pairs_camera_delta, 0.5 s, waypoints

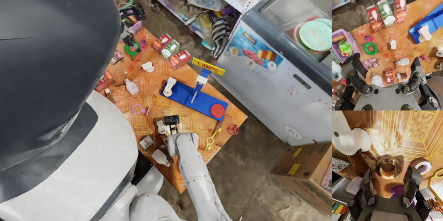R 52 151 897, -3 11 99, 99 -15 5, 91. L -141 -321 815, 42 6 91, 43 87 -25, 121. Camera 925, 1 -28 -96

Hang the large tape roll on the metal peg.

R: position x=-2 y=+1 z=+9 rotation rx=-0.3 ry=-0.4 rz=+0.1 grip=-9 | L: position x=+0 y=+0 z=+0 rotation rx=+0.1 ry=+0.1 rz=+0.0
